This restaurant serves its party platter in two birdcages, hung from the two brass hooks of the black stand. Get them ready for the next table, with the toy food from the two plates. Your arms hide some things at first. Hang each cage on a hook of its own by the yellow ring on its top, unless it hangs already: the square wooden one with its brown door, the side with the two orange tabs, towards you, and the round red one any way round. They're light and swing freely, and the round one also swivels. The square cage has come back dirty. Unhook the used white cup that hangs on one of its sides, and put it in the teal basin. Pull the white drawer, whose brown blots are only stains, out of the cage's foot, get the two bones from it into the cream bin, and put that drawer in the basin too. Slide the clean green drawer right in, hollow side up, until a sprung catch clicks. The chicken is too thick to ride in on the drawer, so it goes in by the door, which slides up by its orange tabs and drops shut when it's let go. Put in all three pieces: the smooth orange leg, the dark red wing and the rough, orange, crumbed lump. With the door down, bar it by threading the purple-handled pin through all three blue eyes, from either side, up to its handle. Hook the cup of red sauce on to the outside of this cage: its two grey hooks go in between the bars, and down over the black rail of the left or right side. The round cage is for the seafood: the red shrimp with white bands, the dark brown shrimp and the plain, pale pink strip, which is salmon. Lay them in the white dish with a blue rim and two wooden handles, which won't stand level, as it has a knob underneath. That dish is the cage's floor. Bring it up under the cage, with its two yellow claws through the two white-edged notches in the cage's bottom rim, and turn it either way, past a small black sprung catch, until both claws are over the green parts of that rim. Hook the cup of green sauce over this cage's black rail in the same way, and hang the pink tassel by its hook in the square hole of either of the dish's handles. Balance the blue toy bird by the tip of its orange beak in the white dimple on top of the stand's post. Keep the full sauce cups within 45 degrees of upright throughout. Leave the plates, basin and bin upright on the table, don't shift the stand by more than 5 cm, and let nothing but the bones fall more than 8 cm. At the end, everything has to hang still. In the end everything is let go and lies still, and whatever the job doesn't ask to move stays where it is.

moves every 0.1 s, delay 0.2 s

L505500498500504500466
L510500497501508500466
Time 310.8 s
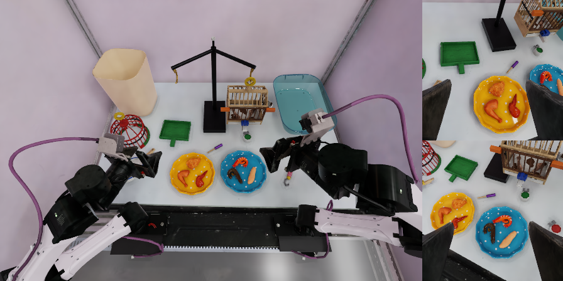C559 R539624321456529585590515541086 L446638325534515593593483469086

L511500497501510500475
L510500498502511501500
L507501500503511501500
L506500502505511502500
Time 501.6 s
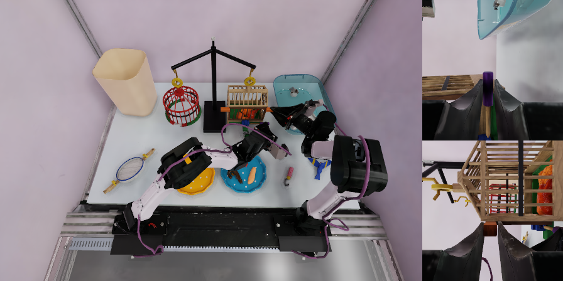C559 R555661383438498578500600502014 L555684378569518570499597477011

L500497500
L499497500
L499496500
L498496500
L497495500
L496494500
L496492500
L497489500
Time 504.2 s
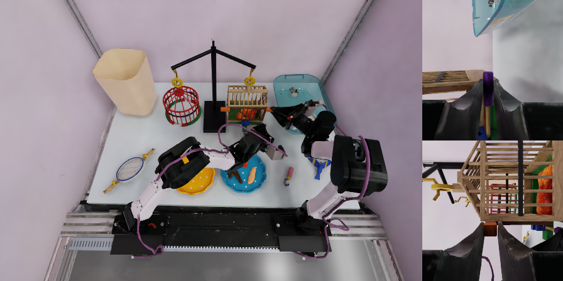C559 R555661383438498578499600502014 L552686377569520569496597475011

L500491502
L500491501
L500492502
L500492502
L500492501
L500493501
L500493501
L500494501
L500494501
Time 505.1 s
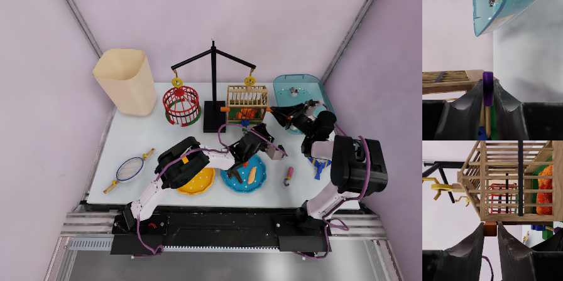C559 R555661383438498578500600502014 L552685377569520570497597475011

L500494501
L500495501
L501495501
L501495501
L500495501
L501495501
L500495501
L501495501
L501496501
L501496501
L501496501
L501496501
L501496501
L501496501
L501496501
L501496501
L501497501
L504497499
L507497497
L510497497
L513498497
R501503500 L516500496
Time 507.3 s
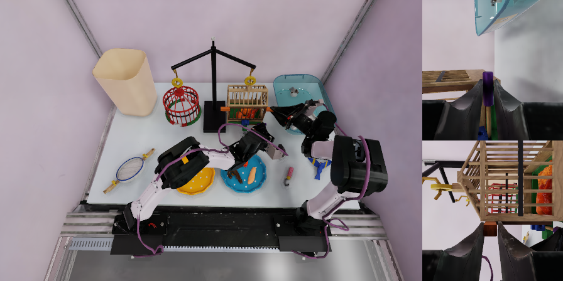C559 R555660383438497578500600503014 L552684378568519570498597476011

R500505501 L519502495
R500508500496500500490 L519505495500503501490
R499510500495500500490 L520507494501504501490
R500512499495500500490 L519509492501505502490
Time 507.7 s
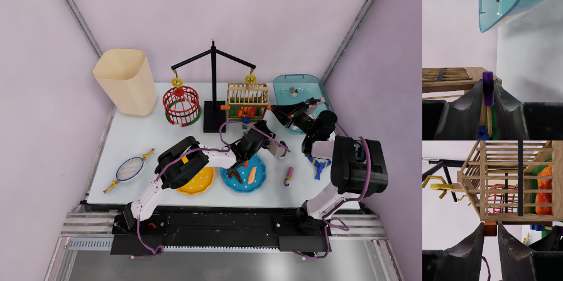C559 R555658383438495578500600507014 L552682379566519573500597475011

R499513499494500500490 L519511491501506502490
R499514499494499500490 L518512490501507502490
R499514499494499500490 L518512489501507502490
R499514499494499500490 L516511491501507502490
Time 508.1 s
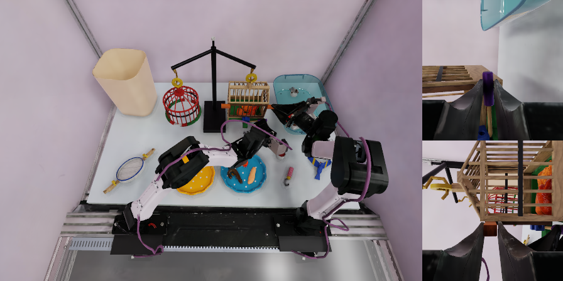C559 R555657383439494579501600508014 L552681380565518574501597475011

R499514499494499500490 L514510493501506501490
R498513498494499501490 L511508493501506501490
R498511498495499501490 L509507493501506501490
R498511498495499501490 L508506493501506501490
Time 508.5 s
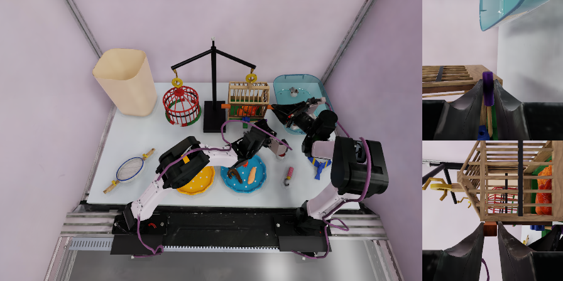C559 R555658383439495579501600507014 L553682380565519574501597475011

R499511498495499501490 L507506493501506501490
R499511498496499501490 L507506493501506501490
R499511498496499501490 L507506492501506501490
R498511498496499501490 L508506492501506501490
R498510498496499501490 L507506492501506501490
R499510498496499501490 L506506493501505501490
R499510498496499501490 L506505493501505501490
R499509498496499501490 L505503494501504501490
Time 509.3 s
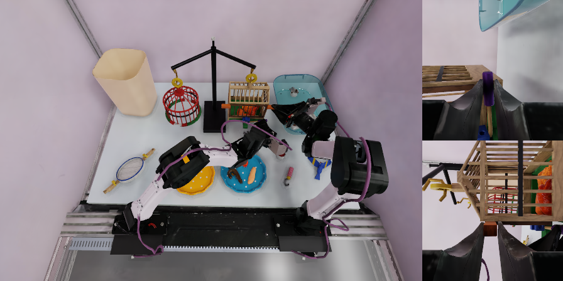C559 R556659383439496579501600506014 L553682380565519574500597475011

R498506498497499501490 L505501496501503500490
R498504498 L505498497
R498503498 L504497498
R497503498 L504497498
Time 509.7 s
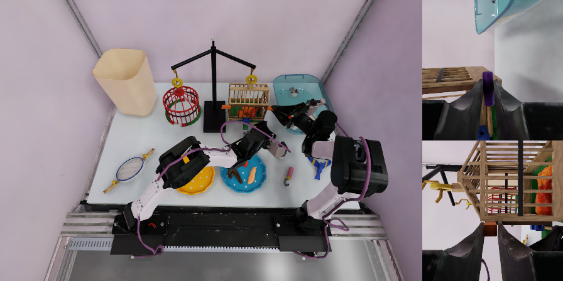C559 R556660383440497580501600504014 L553684379566521572497597474011

R497503498 L504497498
R497503498 L504496499
R497503498 L504496499
R497503498 L503496499501501497490
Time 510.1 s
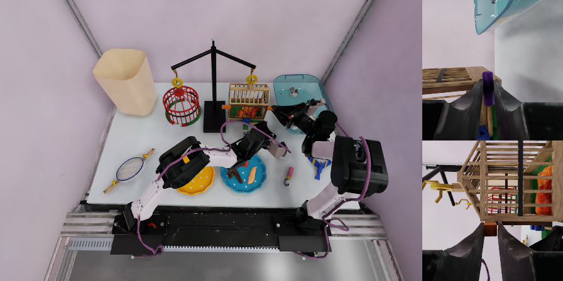C559 R556660383440497580501600504014 L553684379567521571497597475011

R497502498 L503495499501500497490
R497502498 L503494499501500497490
R497501498 L503494499501500497490
R497501498 L503494499501500497490
